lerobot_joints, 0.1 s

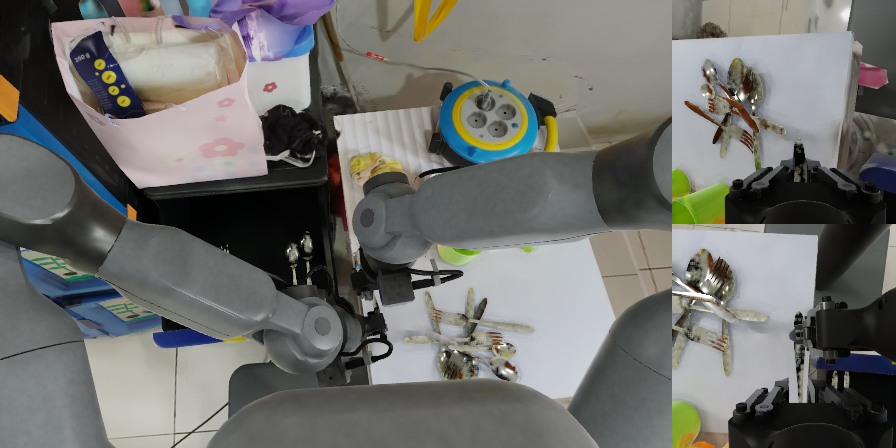R joints 70 70 -117 122 7 19 -41, 307 -101 86, -5 -1 -100, -13 99 0, 24. L joints 140 76 -84 -127 -1 30 28, 255 -106 63, 12 -45 -88, -13 87 -47, 13. Camera 102 -17 976, 36 -2 -93, -6 -100 0
{"right_j1.pos": 69.8, "right_j2.pos": 69.6, "right_j3.pos": -117.2, "right_j4.pos": 121.7, "right_j5.pos": 6.6, "right_j6.pos": 18.9, "right_j7.pos": -40.7, "right_grip.pos": 27, "left_j1.pos": 140.2, "left_j2.pos": 75.8, "left_j3.pos": -84.0, "left_j4.pos": -127.2, "left_j5.pos": -1.0, "left_j6.pos": 30.3, "left_j7.pos": 28.1, "left_grip.pos": 15}

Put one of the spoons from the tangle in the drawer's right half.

{"right_j1.pos": 70.5, "right_j2.pos": 68.0, "right_j3.pos": -118.1, "right_j4.pos": 122.7, "right_j5.pos": 2.5, "right_j6.pos": 21.5, "right_j7.pos": -40.0, "right_grip.pos": 27, "left_j1.pos": 140.8, "left_j2.pos": 74.0, "left_j3.pos": -84.1, "left_j4.pos": -128.0, "left_j5.pos": 0.5, "left_j6.pos": 30.1, "left_j7.pos": 28.9, "left_grip.pos": 0}
